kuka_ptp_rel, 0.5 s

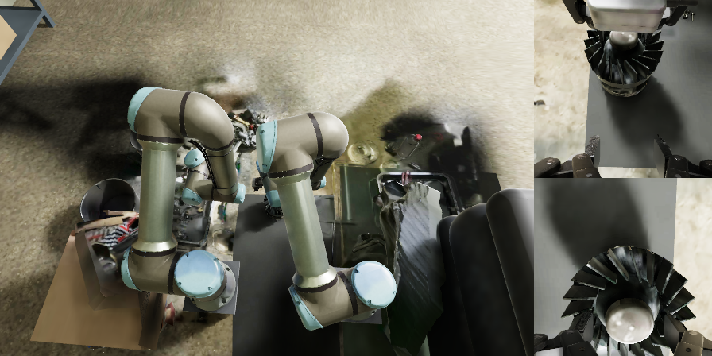R joints 110 -35 116 -167 -100 111, 430 22 130, -1 -18 -98, 100 0 0, 67. L joints 85 -36 129 -187 -118 -95, 428 200 174, 0 -47 -88, -100 0 0, 52. Camera -141 38 1413, 46 3 -89, 6 -100 0

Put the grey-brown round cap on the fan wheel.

R: PTP_REL {A1 -2.09, A2 -8.48, A3 4.24, A4 3.90, A5 -0.13, A6 -2.12}
R: GRIP(67.9)
L: GRIP(52.6)
